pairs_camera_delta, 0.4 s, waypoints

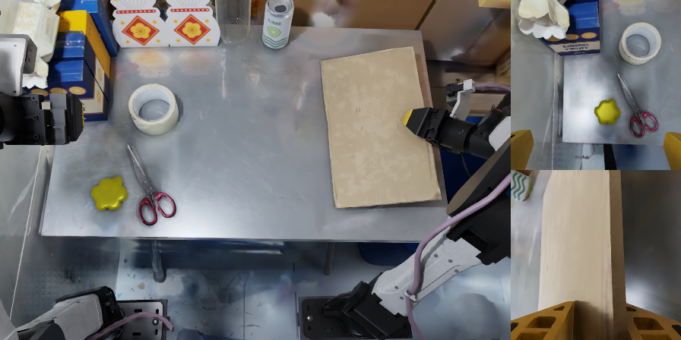R 329 -103 907, -59 -34 73, 71 22 67, 25. L -304 -76 594, -5 -15 99, 100 1 5, 88. Camera 854, 5 -34 -94

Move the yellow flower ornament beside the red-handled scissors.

R: position x=+2 y=+15 z=+11 rotation rx=-0.7 ry=+0.1 rz=-0.5 grip=+23 | L: position x=+0 y=+0 z=+0 rotation rx=+0.3 ry=+0.2 rz=+0.5 grip=+1
